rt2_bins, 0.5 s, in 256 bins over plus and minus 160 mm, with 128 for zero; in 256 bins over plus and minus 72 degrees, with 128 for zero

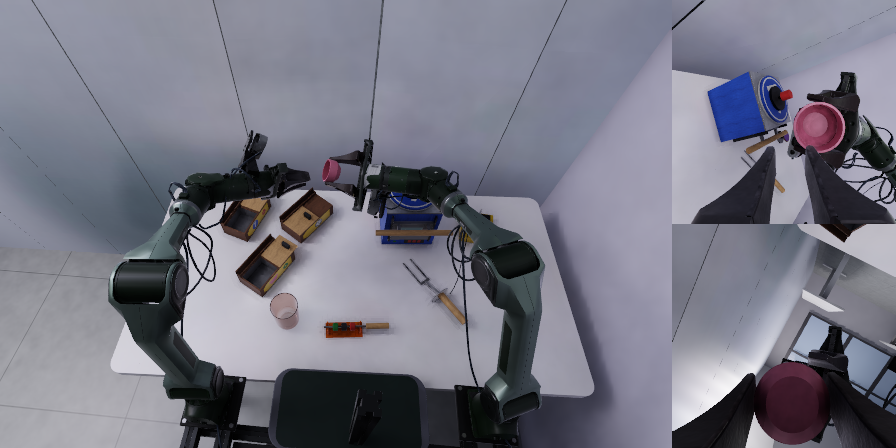R 446 56 318, 22 97 -13, -87 13 -48, 51. L 424 128 317, 43 -85 -29, -23 -41 88, 23. Camera -146 17 981, 56 3 -83, 5 -100 0

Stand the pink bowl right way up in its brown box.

0 128 128 128 128 128 128 229 134 116 126 127 127 129 194
